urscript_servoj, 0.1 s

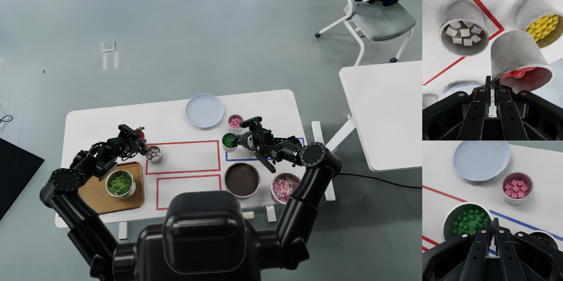R joints 94 -31 -38 80 -45 8 -6, 485 -183 148, 51 29 -81, 35 -93 -11, 7. L joints -90 37 36 -72 76 -14 -11, 495 238 151, 51 -29 -81, 63 77 12, 7. Camera -36 -47 1313, 40 -1 -91, -7 -100 -2
servoj([1.6344, -0.5415, -0.6699, 1.4029, -0.7917, 0.1377, -0.0990]) # right
rq_move(236) # right
servoj([-1.5718, 0.6448, 0.6251, -1.2572, 1.3333, -0.2369, -0.1896]) # left
rq_move(235) # left

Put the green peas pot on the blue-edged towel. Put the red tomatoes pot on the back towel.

servoj([1.6222, -0.5990, -0.6921, 1.3483, -0.8140, 0.1757, -0.0283]) # right
rq_move(255) # right
servoj([-1.5694, 0.5664, 0.5782, -1.2593, 1.3115, -0.2769, -0.1389]) # left
rq_move(255) # left
